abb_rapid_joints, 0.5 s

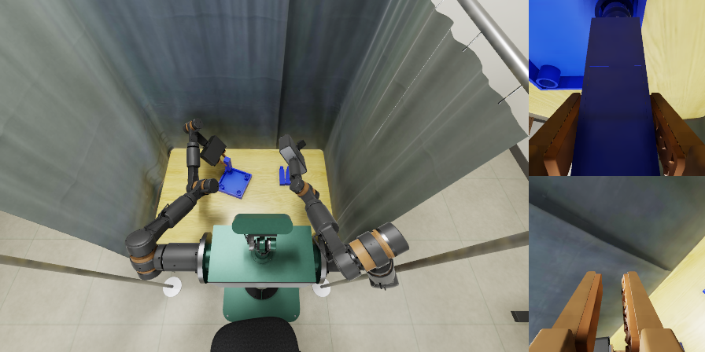R joints 84 117 111 110 73 -15 15, 459 -118 448, 93 -3 -38, -33 -55 -77, 10. L joints -149 -112 68 -55 -9 120 -82, 557 206 118, -22 -58 -78, 93 -36 2, 29. Camera -133 2 1233, 48 -1 -88, 0 -100 1
T_ROB_R: MoveAbsJ [83.7,116.9,110.8,109.9,73.2,-15.0,15.3], vmax, fine, tool0;
T_ROB_R: g_MoveTo 9.9;
T_ROB_L: MoveAbsJ [-149.4,-112.2,67.9,-55.0,-8.9,119.6,-81.8], vmax, fine, tool0;
T_ROB_L: g_MoveTo 29.2;

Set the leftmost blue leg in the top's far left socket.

T_ROB_R: g_MoveTo 10.1;
T_ROB_L: MoveAbsJ [-147.6,-111.0,69.8,-53.7,-11.0,117.4,-81.3], vmax, fine, tool0;
T_ROB_L: g_MoveTo 23.4;
